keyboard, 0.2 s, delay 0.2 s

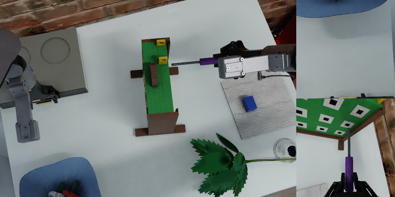R 177 849 359, -59 75 29, -9 -42 90, 17. L -281 940 277, 3 100 -7, -98 1 -21, 60. Camera 980, 0 96 29, 100 0 0

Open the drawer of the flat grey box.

R> x17 L> f6
